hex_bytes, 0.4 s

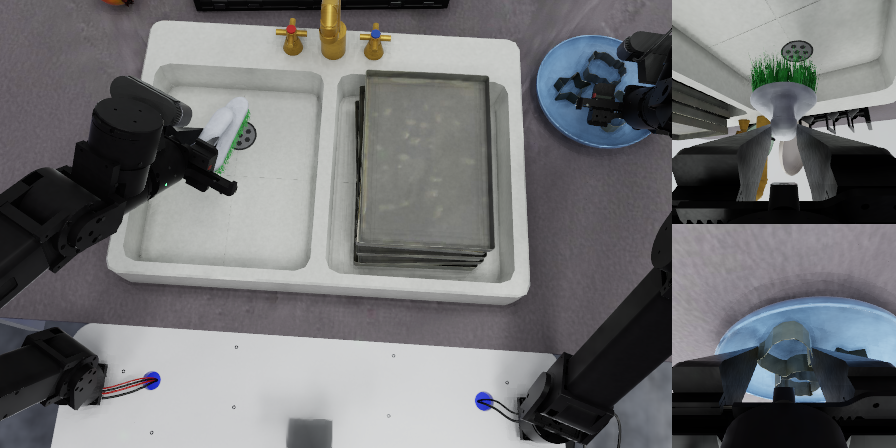R 444 789 444, 9 88 46, -99 2 16, 52. L -162 662 331, 35 67 66, -88 -2 48, 23. Camera 816, 1 95 31, 100 -1 0

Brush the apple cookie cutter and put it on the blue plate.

80B8197F57E28157CADE78027F27F38337F77C3FFF
